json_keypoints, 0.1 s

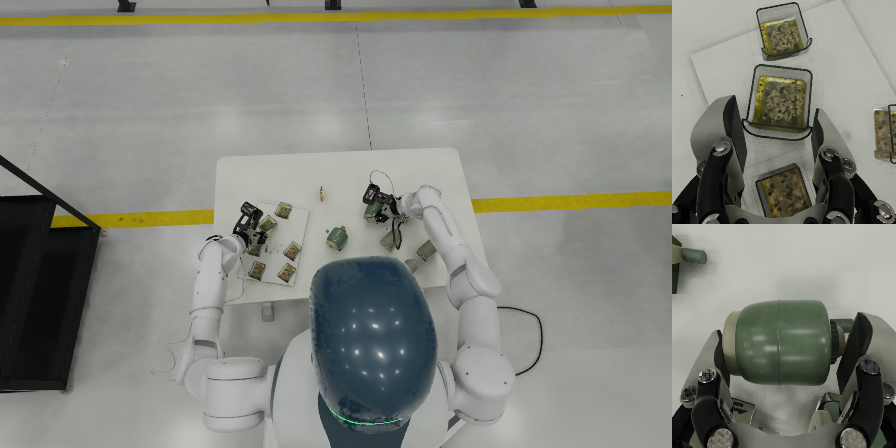R 595 -115 70, 27 57 -78, 90 -44 0, 87. L 538 282 67, 66 -45 -60, -56 -83 0, 55. Camera -5 60 1298, 41 -3 -91, -3 -100 2
{"right": {"points": [562.2, -183.8, 163.3, 546.5, -92.0, 70.5, 643.2, -138.9, 70.0]}, "left": {"points": [458.3, 335.4, 138.5, 517.2, 250.7, 66.7, 558.7, 312.6, 66.4]}}

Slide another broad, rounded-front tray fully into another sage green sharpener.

{"right": {"points": [563.0, -182.5, 204.3, 566.7, -99.2, 111.9, 626.6, -128.2, 112.1]}, "left": {"points": [447.4, 314.5, 171.8, 513.6, 239.0, 100.6, 543.7, 285.5, 100.8]}}
